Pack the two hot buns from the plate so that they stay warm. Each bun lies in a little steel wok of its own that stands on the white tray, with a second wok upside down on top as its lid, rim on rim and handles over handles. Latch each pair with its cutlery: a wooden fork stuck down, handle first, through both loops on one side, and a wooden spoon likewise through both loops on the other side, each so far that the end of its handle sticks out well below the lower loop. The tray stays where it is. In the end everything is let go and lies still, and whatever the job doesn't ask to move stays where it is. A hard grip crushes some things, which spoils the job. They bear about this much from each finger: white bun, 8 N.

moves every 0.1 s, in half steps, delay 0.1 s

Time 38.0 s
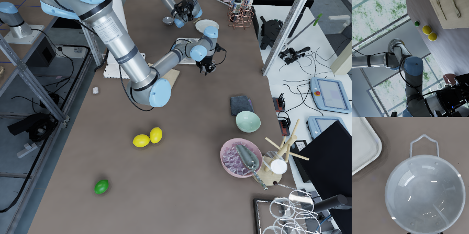C556 R548738499501600510581505442036 L520681566493500400550587497048

R364388636607532506490
R358398636612530514490
R358402634617528517490
R356402633619526521490
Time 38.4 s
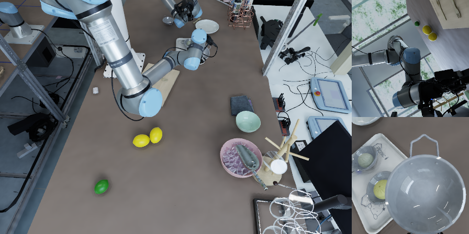C556 R533723517505584553572534440036 L520681566493500400550587497048

R354404633621524525490
R348400637624520529490
R342396640624516531490
R348400633612510530490
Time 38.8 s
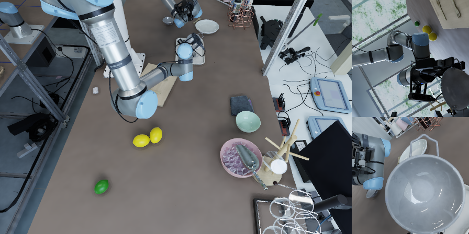C556 R519714532507556583564561453036 L520681566493500400550587497048

R357404626598506527490
R383420603575504522490
R403436585554502516490
R434456558535502510490
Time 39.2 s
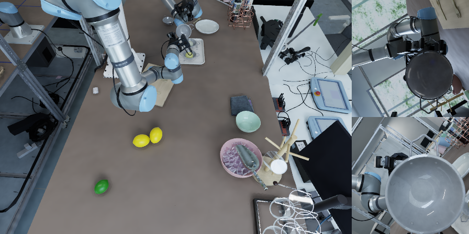C556 R500701549507512599554583486036 L520681566493500400550587497048

R458472537521500506490
R474484521511500505490
R485492512506500503490
R491496507
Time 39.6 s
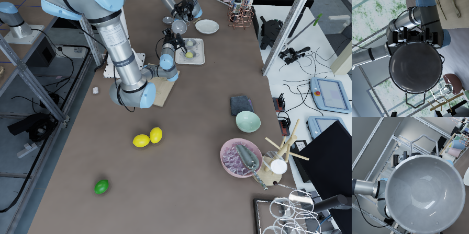C556 R494697554508501600552586495036 L520681566493500400550587497048

R494498505
R496498504
hold
hold
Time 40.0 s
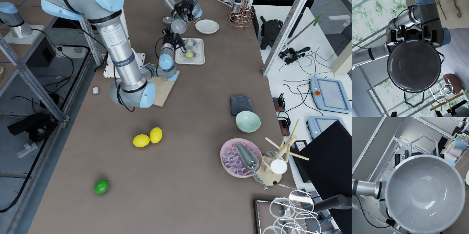C556 R493697555508499600551586497036 L520681566493500400550587497048

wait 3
L499498476502500498500
L497498452
L494498424
L491498404502500496500
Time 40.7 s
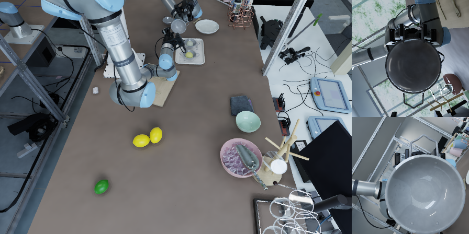C556 R493696555508499600551586497036 L520681564493500400550587497048

L492498408
L493498416
L496500442
L498500462
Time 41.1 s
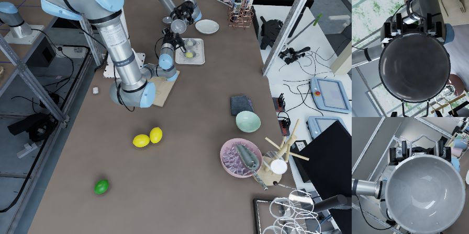C556 R493697555507500600551586497036 L519681554493501400551586497048

L500502480
L499502490
L500502496
hold
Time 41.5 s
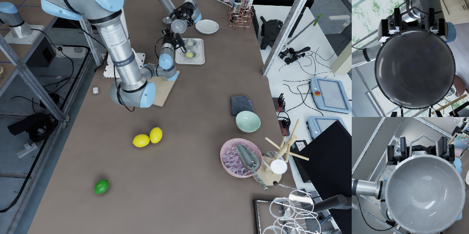C556 R493696555508500600551586497036 L519681549493501400552586497048

hold
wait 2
L500500500500500500472
L500498500500500500472
L500498500500500500472
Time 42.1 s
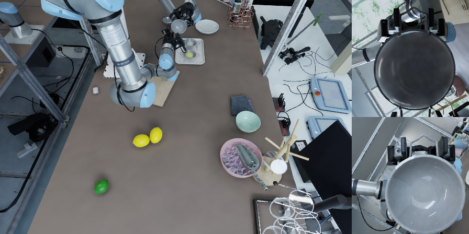C556 R493696555508500600551586497036 L519681549493501400552586497048

hold
L500500500500500500484
L500500500500500500484
L500500500500500500484
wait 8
R500500500500500500516
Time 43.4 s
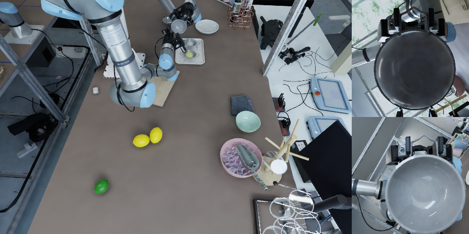C556 R493696555508499600551586497036 L519681549493501400552586497036

R500500500500500500516
R500500500500500500516
R500500500500500500516
R500500500500500500514
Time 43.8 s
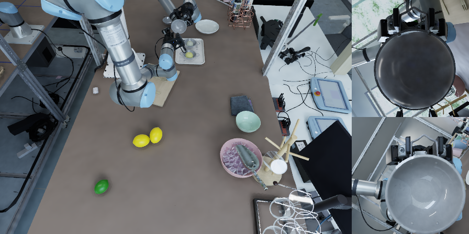C556 R493696555508499600551586497045 L519681549493501400552586497036

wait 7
L503502528502498498490
L506506554
L522534572525480487490
L539562582544464477490
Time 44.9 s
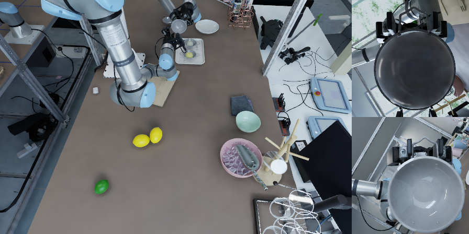C556 R493696555508499600551586497052 L519682552494502400552585499036

L553590577565448473490
L560606568581438471490
L561618558592436478490
L560622552599438485490
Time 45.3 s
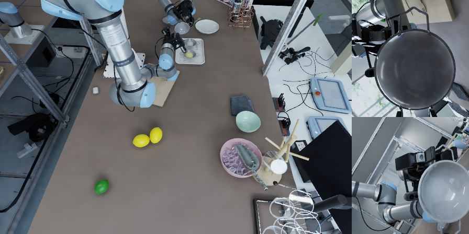C556 R493696555508499600551586497052 L525691560514524404557577528036

L556622548603444501490
L553620546604448513490
L549616543602454529490
L547612541601458543490
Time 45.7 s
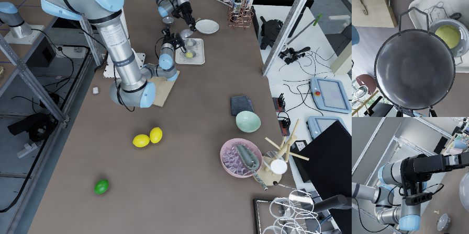C556 R493696555508499600551586497052 L532704564535556425548558565036

L543606540597462556490
L542602538594466564490
L538592536584470567490
L536586532576474566490
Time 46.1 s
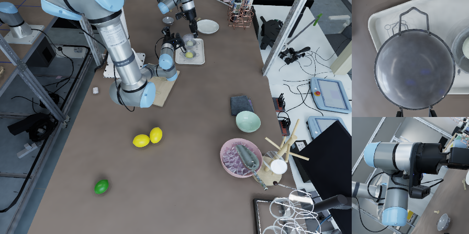C556 R493696555508499600551586497052 L538719568531587461527531591036

L531572527561478558490
L528560521548482549490
L520540514532488533490
L513524509518492520490
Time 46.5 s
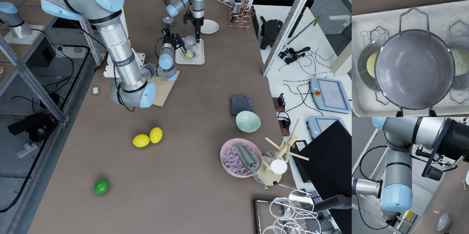C556 R493696555508499600551586497052 L542730572507600494511505599036

L509512505509496511490
L504506502505498506490
L504502502
hold
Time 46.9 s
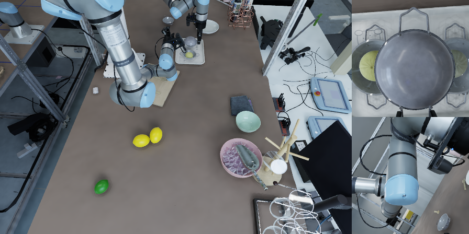C556 R493696555508499600551586497052 L543733573501600500508500600036

hold
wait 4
L501500524
L503502548
L505508582
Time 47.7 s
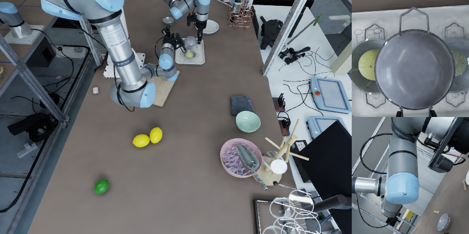C556 R493696555508499600551586497052 L544733574500600501508499600036

L508516608
L508534606
L507552596
L503564568
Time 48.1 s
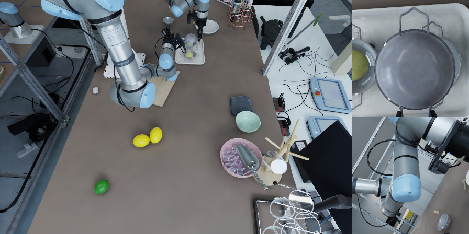C556 R493696555508499600551586497052 L545734583500600501508499600036

L501570544
L501564526
L497556512
L497540506
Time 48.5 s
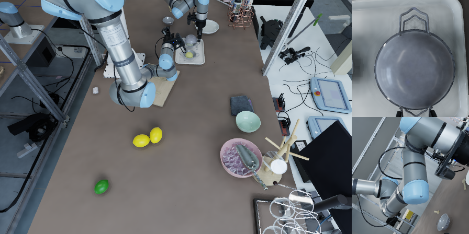C556 R493696555508499600551586497052 L546742591500600500508500600036

L496528502
L496516502
L496510500
L498506500
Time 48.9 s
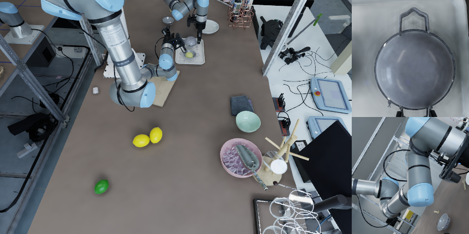C556 R493696555508499600551586497052 L546745592500600500508500600036

L498506500
L498504500
hold
hold
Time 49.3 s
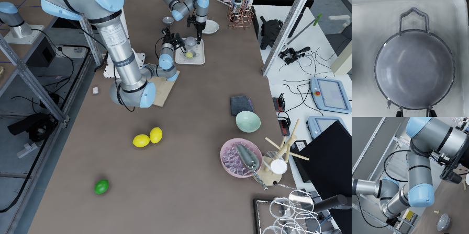C556 R493696555508499600551586497052 L545746592500600500508500600036

hold
hold
L498500500
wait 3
L500498498500500500514
L500498498500500500512
L500498498500500500512
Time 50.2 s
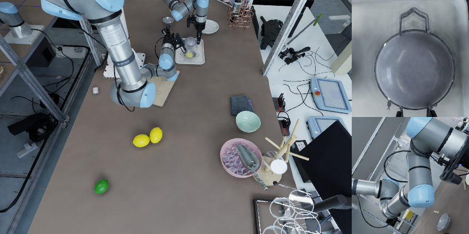C556 R493696555508499600551586497052 L545746592500600501508499600036

L500500498500500500512
L500500498500500500506
hold
hold
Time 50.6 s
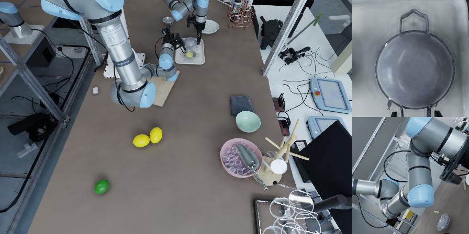C556 R493696555508499600551586497052 L545746592500600501508499600048

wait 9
L498468502
L498436504
L468412542500516500500
L440400581500530500500
L409418623500550500500
L386440651500564500500
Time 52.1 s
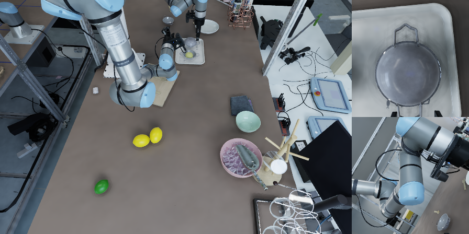C556 R493696555508499600551586497052 L542738595500600501513499599048

L372462669500578500500
L363478678500586500500
L359490679498594500500
L357494681498598500500
